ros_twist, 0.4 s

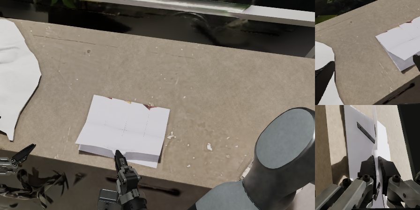R 435 21 45, 89 8 -46, 44 -43 79, 9. L 536 196 161, 44 -63 -64, -82 -57 0, 99. Camera 289 -97 872, 27 -1 -96, -32 -94 -8

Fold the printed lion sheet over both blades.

right_twist: {linear: {x: -0.005, y: 0.005, z: -0.021}, angular: {x: 0.00, y: 0.00, z: 0.00}}
right_gripper: {position: 0.000}
left_twist: {linear: {x: 0.000, y: 0.000, z: 0.000}, angular: {x: 0.00, y: 0.00, z: 0.00}}
left_gripper: {position: 0.100}
